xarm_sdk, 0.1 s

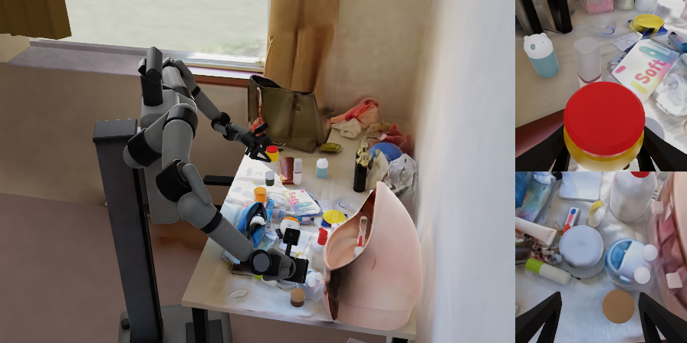R 349 -371 135, 29 64 -71, 91 -41 1, 63. L 397 291 96, 71 -58 -40, -64 -77 -1, 50. Camera 97 -1530 1287, 11 82 -56, 99 -13 0
right.set_servo_cartesian([348.7, -371.2, 134.7, 179.5, -45.0, 66.4])
right.set_gripper_position(599)
left.set_servo_cartesian([396.6, 290.7, 95.6, -178.9, -66.2, -40.7])
left.set_gripper_position(473)

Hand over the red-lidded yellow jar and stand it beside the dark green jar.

right.set_servo_cartesian([344.0, -382.9, 130.2, 179.8, -45.5, 65.8])
right.set_gripper_position(610)
left.set_servo_cartesian([395.5, 301.2, 85.8, -180.0, -66.4, -37.8])
left.set_gripper_position(370)
